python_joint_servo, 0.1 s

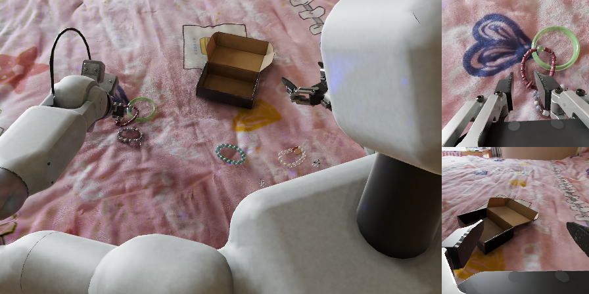R joints -79 77 31 115 12 -22 -6, 535 -200 156, 94 17 -28, 17 -98 0, 100. L joints -4 -43 58 -78 -78 38 -7, 648 237 42, 48 -16 -86, -45 -89 -9, 27. Camera -133 220 1021, 51 -17 -84, -33 -94 -1
right.servo_j([-1.372, 1.341, 0.546, 2.002, 0.201, -0.380, -0.111])
right.gripper.move(0.100)
left.servo_j([-0.071, -0.749, 1.017, -1.355, -1.369, 0.665, -0.130])
left.gripper.move(0.027)

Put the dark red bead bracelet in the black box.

left.servo_j([-0.070, -0.778, 1.035, -1.302, -1.343, 0.642, -0.093])
left.gripper.move(0.026)
